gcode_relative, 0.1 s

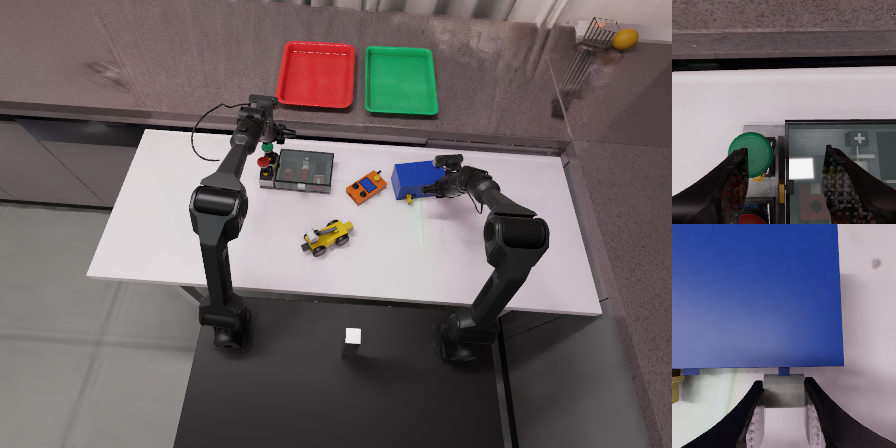R 435 -272 74, 46 9 -88, 19 -98 0, 22. L 523 243 169, 54 -2 -84, -4 -100 -1, 43. Camera -179 37 995, 46 0 -89, 5 -100 2

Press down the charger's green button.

T1 G91 G1 X0.3 Y0.0 Z0.0 A0.0 B0.0 C0.0 S17.4
T2 G91 G1 X-3.2 Y0.4 Z3.3 A0.0 B0.0 C0.0 S43.8
